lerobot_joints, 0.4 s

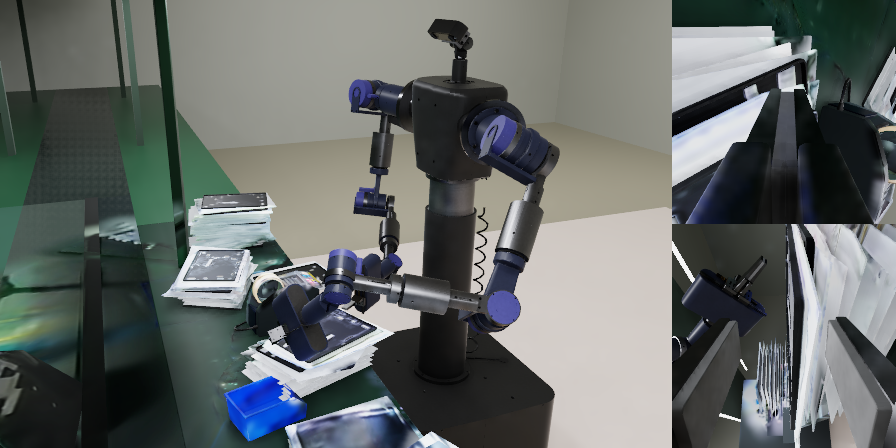R joints 101 -96 -140 -61 63 -30 37, 342 129 95, 77 63 -1, -1 -1 -100, 36. L joints 60 58 -76 -77 -74 69 -37, 606 348 137, 26 -70 -67, 22 -63 74, 0. Camera 936 1677 930, -32 -88 -34, -94 34 0
{"right_j1.pos": 101.4, "right_j2.pos": -96.3, "right_j3.pos": -140.1, "right_j4.pos": -61.5, "right_j5.pos": 63.1, "right_j6.pos": -29.9, "right_j7.pos": 36.6, "right_grip.pos": 40, "left_j1.pos": 59.7, "left_j2.pos": 57.7, "left_j3.pos": -75.6, "left_j4.pos": -77.0, "left_j5.pos": -74.2, "left_j6.pos": 69.2, "left_j7.pos": -37.1, "left_grip.pos": 0}

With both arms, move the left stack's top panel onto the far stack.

{"right_j1.pos": 102.5, "right_j2.pos": -96.9, "right_j3.pos": -140.6, "right_j4.pos": -60.2, "right_j5.pos": 63.6, "right_j6.pos": -30.4, "right_j7.pos": 36.6, "right_grip.pos": 40, "left_j1.pos": 61.1, "left_j2.pos": 57.7, "left_j3.pos": -76.5, "left_j4.pos": -78.0, "left_j5.pos": -74.6, "left_j6.pos": 68.6, "left_j7.pos": -37.0, "left_grip.pos": 44}
